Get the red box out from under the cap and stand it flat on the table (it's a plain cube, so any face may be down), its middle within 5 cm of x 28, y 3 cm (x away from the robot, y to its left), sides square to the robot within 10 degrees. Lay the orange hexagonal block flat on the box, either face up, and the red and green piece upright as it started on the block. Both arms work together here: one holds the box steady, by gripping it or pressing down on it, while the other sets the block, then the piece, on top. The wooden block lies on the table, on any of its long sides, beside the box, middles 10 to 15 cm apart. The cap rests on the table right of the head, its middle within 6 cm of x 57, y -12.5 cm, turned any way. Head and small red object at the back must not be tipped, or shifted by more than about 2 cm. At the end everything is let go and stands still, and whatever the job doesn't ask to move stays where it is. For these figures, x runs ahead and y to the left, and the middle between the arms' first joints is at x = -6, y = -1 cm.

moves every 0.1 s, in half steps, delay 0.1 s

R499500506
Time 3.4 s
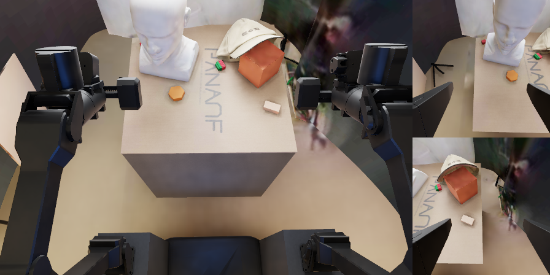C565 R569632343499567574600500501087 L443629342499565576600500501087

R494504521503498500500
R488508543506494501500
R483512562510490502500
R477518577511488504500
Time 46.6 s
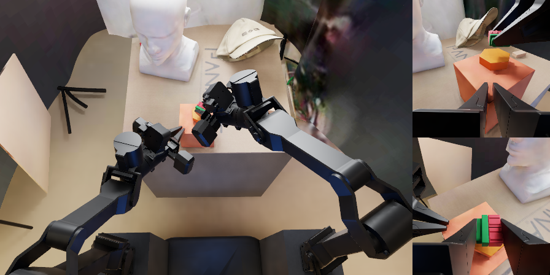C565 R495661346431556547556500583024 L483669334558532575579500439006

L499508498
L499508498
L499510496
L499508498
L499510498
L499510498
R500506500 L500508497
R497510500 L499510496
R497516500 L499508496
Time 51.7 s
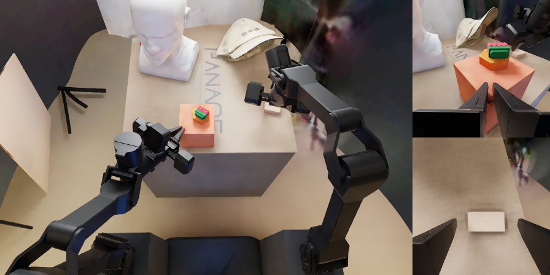C565 R553688364508594532597500476074 L483669334558532575579500439006

L497508497
L497510497
L500508497
L499508498
L499508498
R501508502 L502504499
R501514502 L503500500
R498522501 L503488503
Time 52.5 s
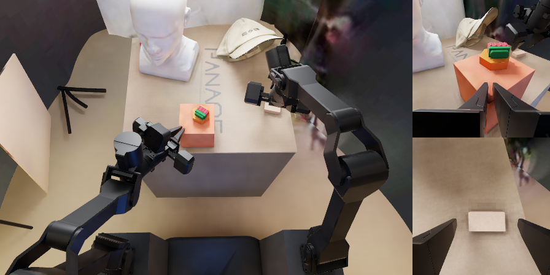C565 R553689364508594533597500476074 L483669334558533575579500439006

R498526501 L504480505
R500522500 L497476497498496501513
R500516500 L490476490497492503513
R498512501 L484480487493490503506
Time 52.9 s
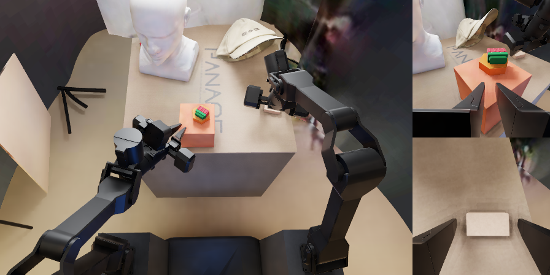C565 R553693364508594533597500476074 L483666333555536575581500441022

R498510501 L487482490494492502500
R500506500500500500471 L488480489494492502521
R501502502500500500471 L487480487494492502521
R500502500500500500485 L486478486493492503509
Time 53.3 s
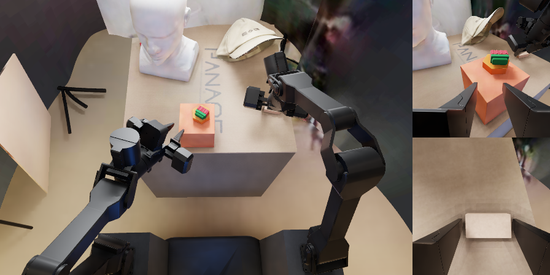C565 R553694364508594533597500476048 L480662331550540576584499445042

L483480485494490505500
L484476487495490504500
L490484490497492503500
R505472496500496500507 L479468481491488505520
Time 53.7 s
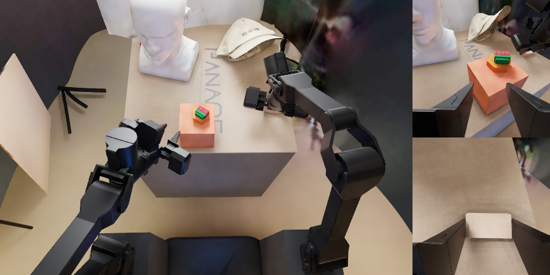C565 R553695364508594533597500476048 L477658328545544578587499451038

R511444491500494500500 L466452468485480507520
R512450493500494500500 L473462476488484504522
R509476492500494500500 L488482489496492501510
R508488494 L496494495498496501506
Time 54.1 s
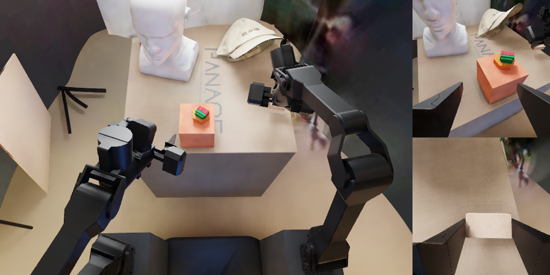C565 R555687363507594533598500480049 L473651324536551578591499459074

R506490495500496500500 L496492495
R506488498 L495494497
R505492496500496500500 L497494497498498501500
R505494496 L497494497
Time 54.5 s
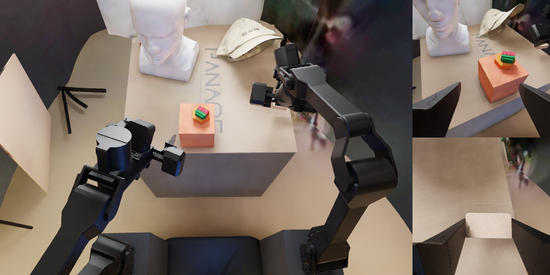C565 R556685362506594533598500482049 L472650323534552578592500460069

R505492496500496500500 L497494500
R505492496 L494494499500498500500
R505492496500496500500 L497494497498498501500
R505492496 L497496497
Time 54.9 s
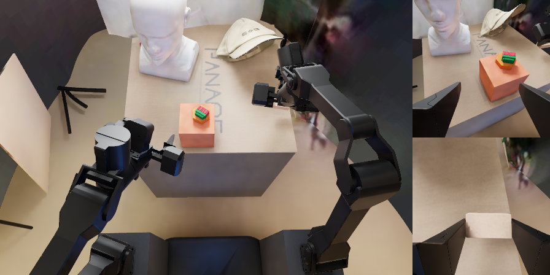C565 R557683361505594533599500485049 L471649322533553578592500461069

R505494496499496498500 L497494497500498500500
R505494496 L496496498499496498500
R505492496 L496494498
R506490498503498500500 L499494498498498501500
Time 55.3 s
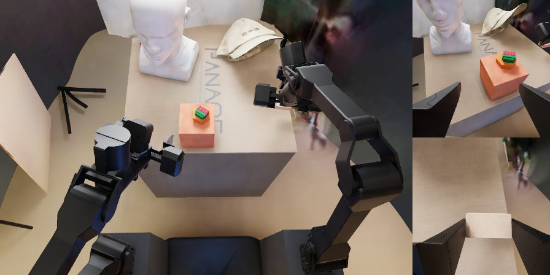C565 R558682360505594532599500486049 L471649322531554578593499463069

R504490499 L499496498
R502496499
hold
hold
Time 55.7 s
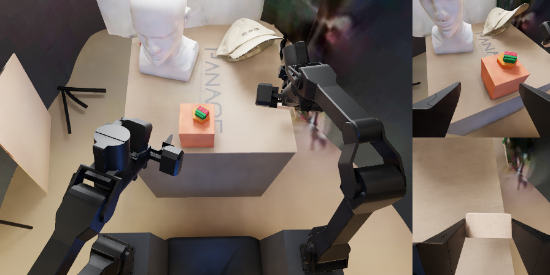C565 R559681360505594533599500487049 L470648321530554578593500464069

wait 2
R490502498499492498500
R462508487499474498500
R429518472499454498500
R402526455497436500500
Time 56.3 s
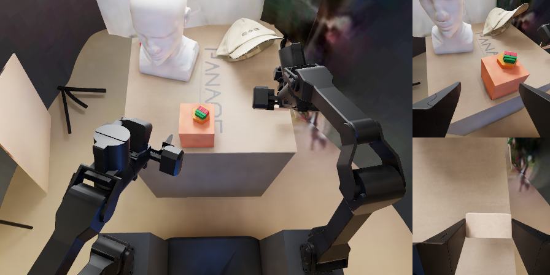C565 R552683357500594533600499503049 L470648321530554578593500464069

R392528443499426498500
R393528434502424499500
R406526434502430499500
R426522444502442499500
